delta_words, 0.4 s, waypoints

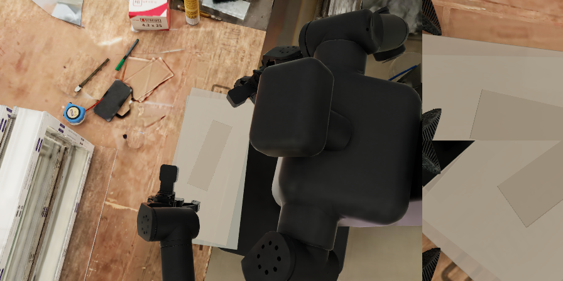R 117 1211 403, -21 97 -12, -54 -1 84, 95. L -107 1209 93, 10 97 23, 99 -7 -13, 95. Camera 1202, 0 97 24, 100 0 0

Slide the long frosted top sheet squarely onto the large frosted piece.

R left 8 up 1 near 12 tipnear 1 L right 24 down 1 near 13 tipright 1
